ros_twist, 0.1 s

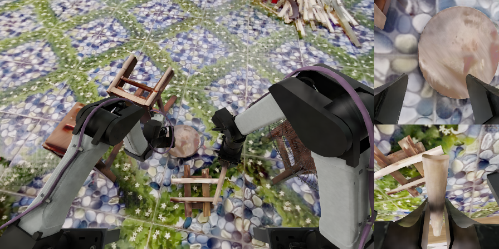R 247 -154 209, -4 -7 -100, -36 -93 7, 19. L 408 104 91, 66 -27 -70, -15 -96 23, 86. Camera 67 1 875, 47 0 -88, 0 -100 0

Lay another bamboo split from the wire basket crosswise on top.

right_twist: {linear: {x: -0.039, y: 0.047, z: -0.082}, angular: {x: 0.00, y: -0.01, z: 0.23}}
right_gripper: {position: 0.000}
left_twist: {linear: {x: -0.003, y: 0.005, z: 0.000}, angular: {x: 0.00, y: 0.00, z: 0.00}}
left_gripper: {position: 0.087}
